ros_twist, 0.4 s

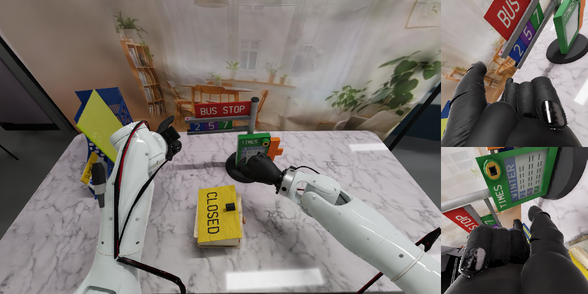R 507 -116 175, 56 28 -78, -33 -79 -52, 32, tips 15 -116 200, 17 -161 198, -3 -121 122, 12 -123 89, 27 -118 103. L 572 131 281, 97 -25 6, 7 5 -100, 59, tips -31 98 222, -30 168 205, -22 118 121, -8 119 114, 8 117 107. Camera 90 -12 704, 68 0 -73, 0 -100 0

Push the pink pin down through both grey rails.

right_twist: {linear: {x: 0.035, y: -0.101, z: -0.053}, angular: {x: -0.35, y: 0.00, z: -0.02}}
right_gripper: {position: 0.018}
right_thumb: {thumb_x: 0.010, thumb_y: -0.013, thumb_z: -0.007}
right_index: {index_x: 0.005, index_y: 0.012, index_z: -0.007}
right_middle: {middle_x: 0.000, middle_y: 0.000, middle_z: 0.000}
right_ring: {ring_x: 0.000, ring_y: 0.000, ring_z: 0.000}
right_little: {little_x: 0.000, little_y: 0.000, little_z: 0.000}
left_twist: {linear: {x: -0.016, y: 0.022, z: -0.028}, angular: {x: 0.24, y: -0.07, z: -0.23}}
left_gripper: {position: 0.061}
left_thumb: {thumb_x: 0.000, thumb_y: 0.000, thumb_z: 0.000}
left_index: {index_x: 0.000, index_y: 0.000, index_z: 0.000}
left_middle: {middle_x: 0.000, middle_y: 0.000, middle_z: 0.000}
left_ring: {ring_x: 0.000, ring_y: 0.000, ring_z: 0.000}
left_little: {little_x: 0.000, little_y: 0.000, little_z: 0.000}
